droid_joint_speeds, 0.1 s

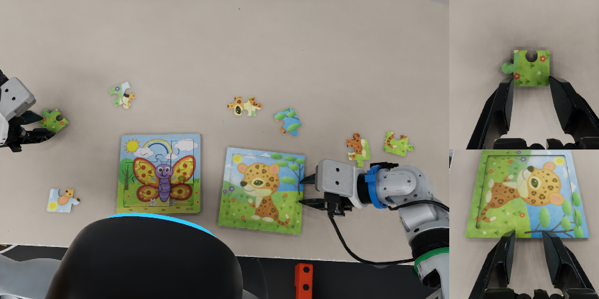R joints -30 -74 44 10 35 -14 67, 220 -165 15, -1 74 -67, 100 2 0, 31. L joints -40 87 -61 28 -60 10 -49, 275 325 19, 41 -35 -84, -61 -79 3, 38. Camera 64 -44 672, 31 4 -95, 14 -99 0

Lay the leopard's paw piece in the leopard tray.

[0.03, 0.00, -0.01, 0.00, 0.00, -0.06, -0.02, 0.63, 0.03, 0.01, 0.00, -0.02, 0.00, -0.05, 0.04, 0.58]
